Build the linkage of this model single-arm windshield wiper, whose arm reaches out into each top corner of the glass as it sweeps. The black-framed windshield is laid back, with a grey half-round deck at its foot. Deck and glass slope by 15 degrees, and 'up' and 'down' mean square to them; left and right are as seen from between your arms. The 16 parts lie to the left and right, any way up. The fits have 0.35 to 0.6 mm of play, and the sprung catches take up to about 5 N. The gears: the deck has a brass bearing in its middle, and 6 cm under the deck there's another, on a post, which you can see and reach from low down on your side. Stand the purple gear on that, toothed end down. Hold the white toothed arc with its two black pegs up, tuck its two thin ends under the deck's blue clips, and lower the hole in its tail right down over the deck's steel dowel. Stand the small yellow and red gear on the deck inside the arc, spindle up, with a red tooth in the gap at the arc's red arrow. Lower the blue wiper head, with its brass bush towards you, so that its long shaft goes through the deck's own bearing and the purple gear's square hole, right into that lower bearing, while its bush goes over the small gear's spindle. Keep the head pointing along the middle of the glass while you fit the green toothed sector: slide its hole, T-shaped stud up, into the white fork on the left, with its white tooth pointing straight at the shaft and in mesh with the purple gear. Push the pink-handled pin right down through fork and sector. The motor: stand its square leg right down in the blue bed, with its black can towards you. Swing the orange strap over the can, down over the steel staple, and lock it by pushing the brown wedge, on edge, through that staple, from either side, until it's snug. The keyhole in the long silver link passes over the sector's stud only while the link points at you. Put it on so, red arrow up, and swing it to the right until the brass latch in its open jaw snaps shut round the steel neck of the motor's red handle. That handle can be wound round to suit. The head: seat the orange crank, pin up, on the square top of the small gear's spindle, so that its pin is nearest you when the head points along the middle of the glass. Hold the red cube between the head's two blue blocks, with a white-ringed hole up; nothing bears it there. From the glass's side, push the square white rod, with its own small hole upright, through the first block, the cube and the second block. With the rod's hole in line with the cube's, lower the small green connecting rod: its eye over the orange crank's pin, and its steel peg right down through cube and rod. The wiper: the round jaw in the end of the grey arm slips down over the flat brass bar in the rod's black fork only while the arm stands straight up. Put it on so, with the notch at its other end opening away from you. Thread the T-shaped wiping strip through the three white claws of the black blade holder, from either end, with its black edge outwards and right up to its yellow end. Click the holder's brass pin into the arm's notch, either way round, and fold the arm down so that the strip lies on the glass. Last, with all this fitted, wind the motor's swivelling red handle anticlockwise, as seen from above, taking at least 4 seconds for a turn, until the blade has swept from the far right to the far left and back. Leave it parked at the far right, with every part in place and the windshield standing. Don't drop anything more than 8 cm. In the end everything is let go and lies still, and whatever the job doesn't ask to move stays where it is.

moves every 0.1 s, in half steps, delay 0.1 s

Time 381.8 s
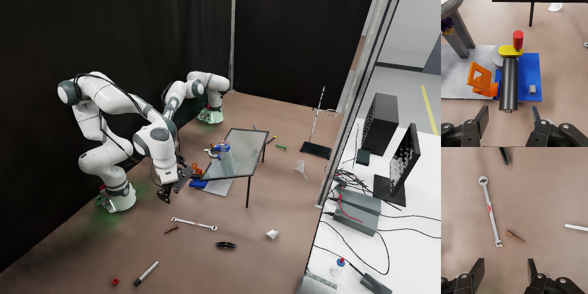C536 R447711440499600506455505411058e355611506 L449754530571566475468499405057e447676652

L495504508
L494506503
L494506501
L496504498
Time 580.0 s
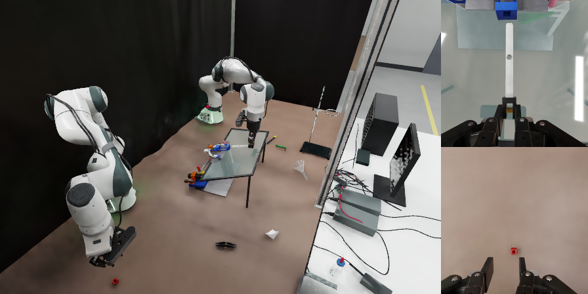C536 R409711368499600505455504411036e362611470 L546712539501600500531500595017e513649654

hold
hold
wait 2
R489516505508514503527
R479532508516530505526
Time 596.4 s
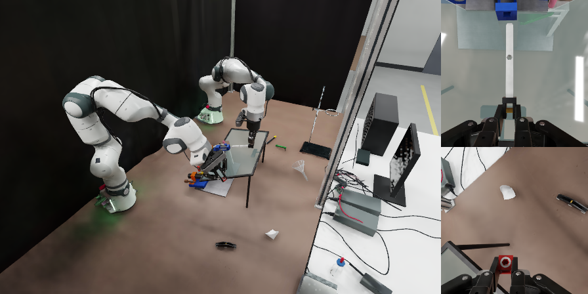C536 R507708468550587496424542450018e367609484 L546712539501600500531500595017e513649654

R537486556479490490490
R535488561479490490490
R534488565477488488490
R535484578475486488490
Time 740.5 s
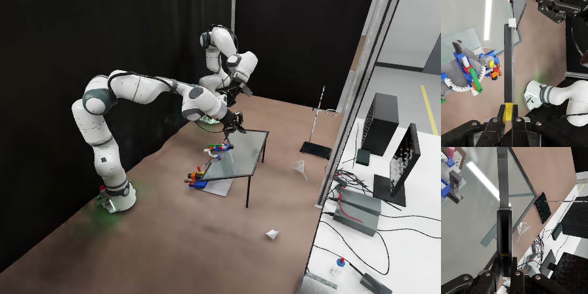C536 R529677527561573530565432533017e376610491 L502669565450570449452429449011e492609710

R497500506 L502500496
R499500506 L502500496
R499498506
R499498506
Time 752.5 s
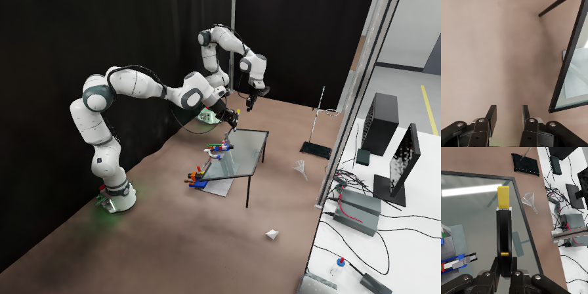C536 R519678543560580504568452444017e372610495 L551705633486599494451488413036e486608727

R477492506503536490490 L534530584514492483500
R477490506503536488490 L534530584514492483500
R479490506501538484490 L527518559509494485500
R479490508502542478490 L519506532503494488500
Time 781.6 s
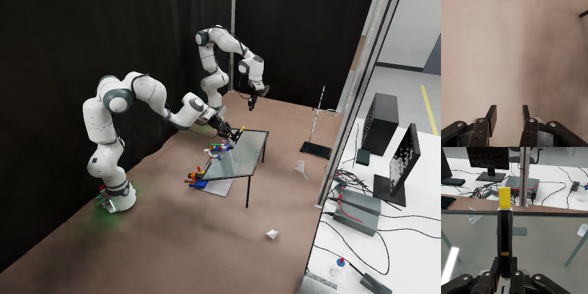C536 R522703545574563476469500405017e387613498 L557712649496600503455501411036e480609731

R539540490514500549490
R541548492516500550490
R539552494515502552490
R537558493513502553490
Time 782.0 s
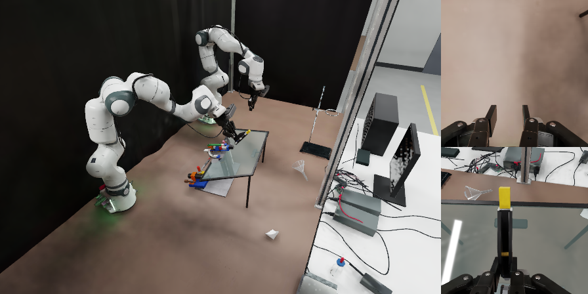C536 R525703543557580482470501405017e392615496 L557712649496600503455501411036e480609731

R532558497513502555490
R530560499515502556490
R528558501515502554490
R524554500512502541490
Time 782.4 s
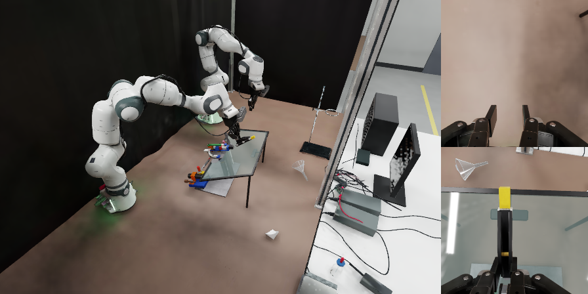C536 R529706542535593489469500405017e401619494 L557712649496600503455501411036e480609731

R520552500511502537490
R514552501509502537490
R508548501507502533490
R508544501507502531490
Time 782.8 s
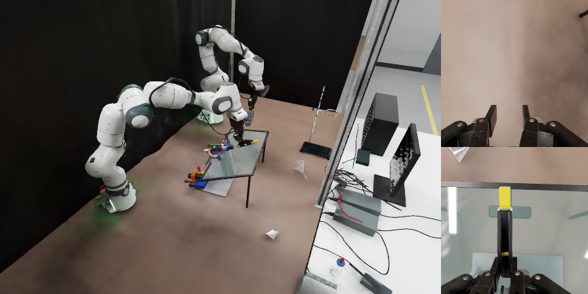C536 R531709542520598494469501405017e411625493 L557712649496600503455501411036e480609731

R506546501505502531490
R504546500505502531490
R504548500505502531490
R504546504504500524490
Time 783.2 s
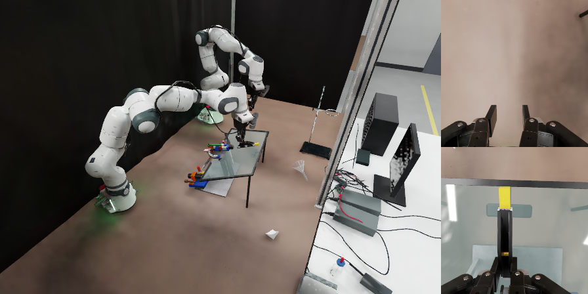C536 R532711541510599498469501405017e417630492 L557712649496600503455501411036e480609731

R502542504500500518490
R498540504499502514490
R494536503497502512490
R490534501497502510490
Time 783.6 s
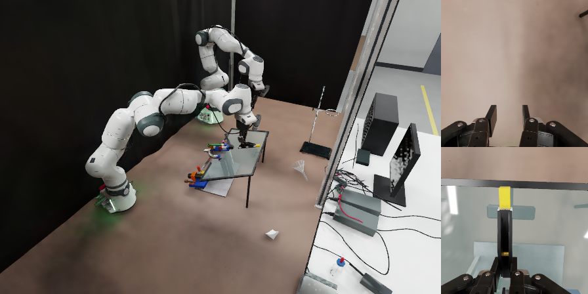C536 R534712542505600500470502405017e420633492 L557712649496600503455501411036e480609731

R490534499497502510490
R494532499497502508490
R500524498497502506490
R502514496
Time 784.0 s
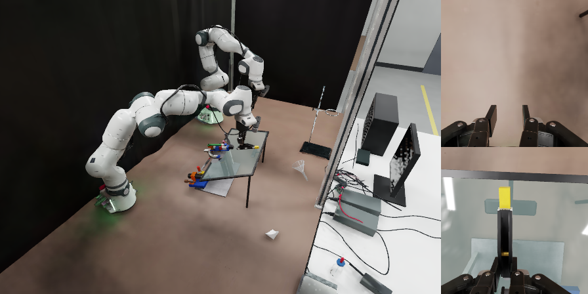C536 R532715542501600499470500405017e422635492 L557712649496600503455501411036e480609731

R504504496
R502496496
R500496496
R498496496
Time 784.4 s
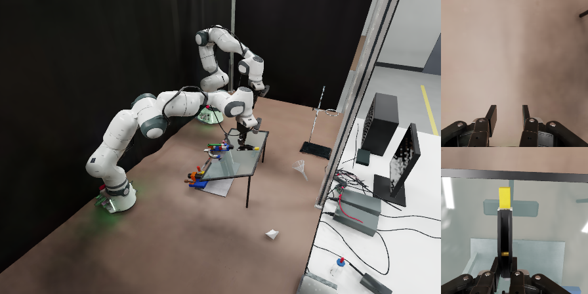C536 R533717542500600499470499405017e423636493 L557712649496600503455501411036e480609731

R498498496
R499498494
R499498494
R498498496
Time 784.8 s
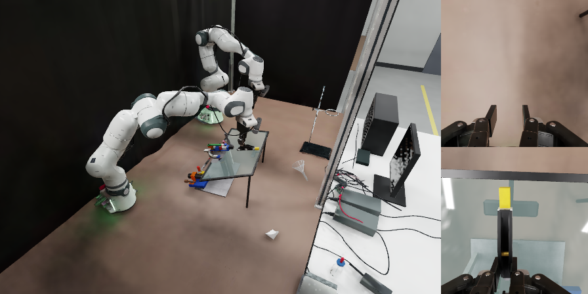C536 R533716542500600499469499405017e423636493 L557712649496600503455501411036e480609731

R498498496
R498498496
R498498496
R498498496
R496498498
hold
R496502498
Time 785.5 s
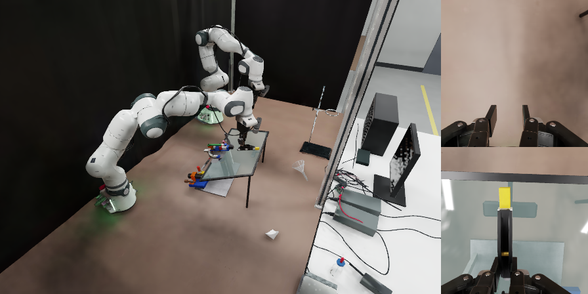C536 R533716542501600499469499405016e423636493 L557712649496600503455501411036e480609731

R496502498
R498502498
R498502500500500500526
R500500500500500500526
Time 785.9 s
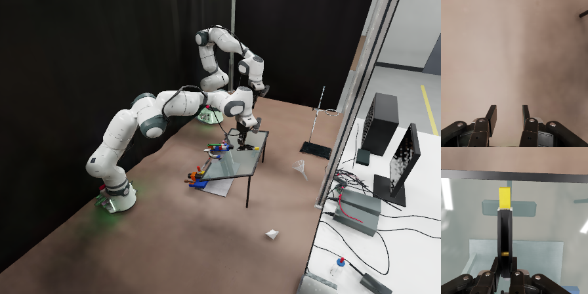C536 R532716542501600498469498405016e423636493 L557712649496600503455501411036e480609731

R500488500502500500526
R502474500502500500517
R500454502502500500506
R500436502
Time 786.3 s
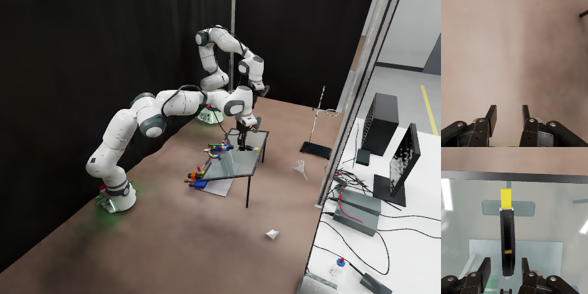C536 R532715541501600498469498405042e422635493 L557712649496600503455501411036e480609731

R501446506
R503464510
R503486512506500503500
R503500512506498505500
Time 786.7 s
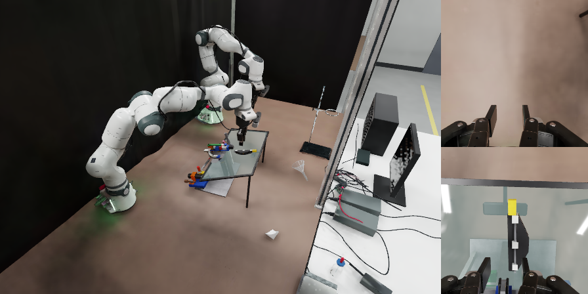C536 R532707540502600496468497405042e420633494 L557712649496600503455501411036e480609731

R505504512506498505500
R505504512506498505500
R507504513508500503500
R507504513508500503500
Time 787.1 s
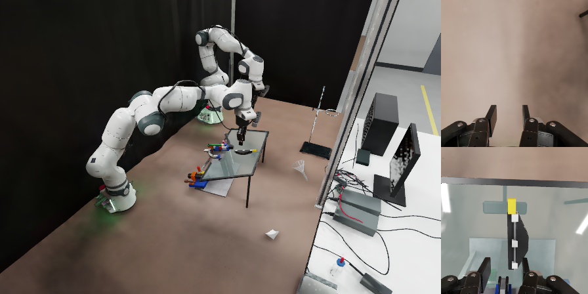C536 R532707540502600496468497405042e421634494 L557712649496600503455501411036e480609731

R505504511506498503500
R503502506
R502500504
hold
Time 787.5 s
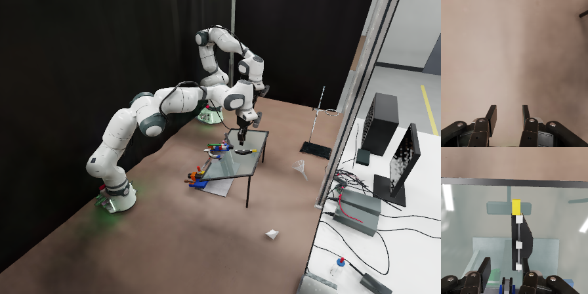C536 R533707542501600498469499405042e422635494 L557712649496600503455501411036e480609731

hold
hold
hold
hold
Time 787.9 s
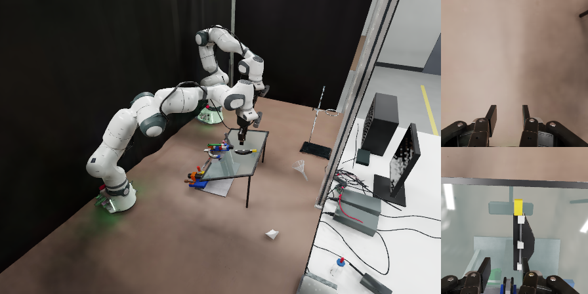C536 R533707542501600499469499405042e422635494 L557712649496600503455501411036e480609731

R502500496500500500460
R507500495500500500460
R513500493500500500460
R517500494500502500473
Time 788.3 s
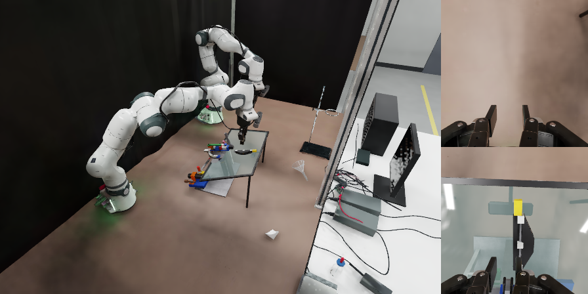C536 R533707542501600499469499405020e422635494 L557712649496600503455501411036e480609731

R514502495500502500488
R512504499
R508504501
R506504501
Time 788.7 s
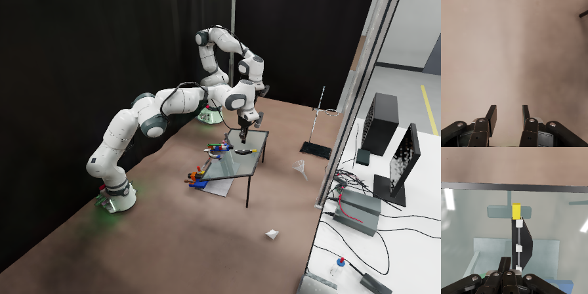C536 R534707541500600499469499405000e423636494 L557712649496600503455501411036e480609731

R504502498
R504502498
R504502498
R504502498
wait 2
